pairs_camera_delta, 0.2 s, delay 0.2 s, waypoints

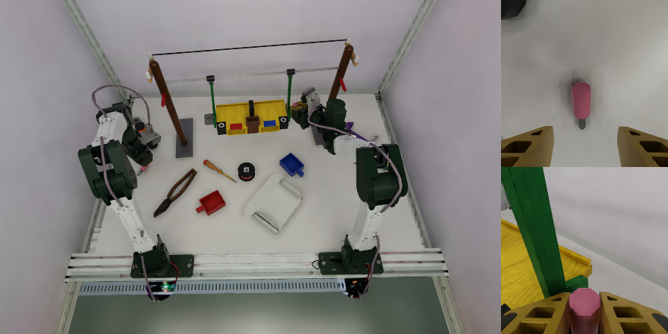R 162 -219 1012, -63 -54 56, 76 -57 32, 17. L -409 -28 1041, 0 52 85, 79 52 -32, 43. Camera 950, -1 -50 -87

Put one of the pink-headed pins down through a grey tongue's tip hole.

R: position x=+0 y=+0 z=+0 rotation rx=+0.3 ry=+0.3 rz=+0.0 grip=+14 | L: position x=-1 y=+4 z=+10 rotation rx=+0.3 ry=+0.1 rz=+0.2 grip=+1
